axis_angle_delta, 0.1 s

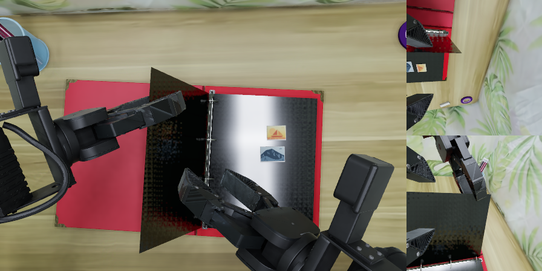R 277 4 268, 47 62 -63, -4 -70 -71, 70. L 387 69 228, 40 -67 -63, -5 -70 71, 71. Camera 308 -8 720, 6 4 -100, 0 -100 -4

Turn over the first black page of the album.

right position: 0.1 -2.6 0.3; rotation: -0.81 -0.39 -0.44 1.2; gripper: 7.0
left position: -0.2 2.9 -1.4; rotation: 0.47 0.11 0.87 0.6; gripper: 7.0
